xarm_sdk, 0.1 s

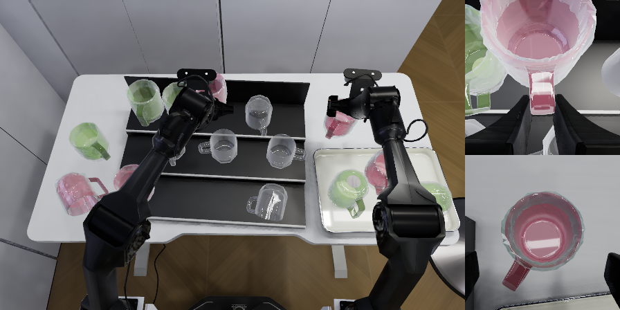R 511 -307 156, 50 -7 -86, -11 -99 1, 99. L 480 83 205, 57 -2 -82, -4 -100 0, 18. Camera -7 -7 881, 46 3 -89, 2 -100 -2
right.set_servo_cartesian([511.5, -307.1, 156.2, 179.3, -30.3, -6.1])
right.set_gripper_position(843)
left.set_servo_cartesian([480.1, 82.6, 204.7, 179.8, -35.0, -2.1])
left.set_gripper_position(154)

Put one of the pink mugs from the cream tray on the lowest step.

right.set_servo_cartesian([511.4, -307.1, 156.1, 179.3, -30.3, -6.1])
right.set_gripper_position(848)
left.set_servo_cartesian([480.2, 82.5, 204.7, 179.8, -35.0, -2.1])
left.set_gripper_position(0)
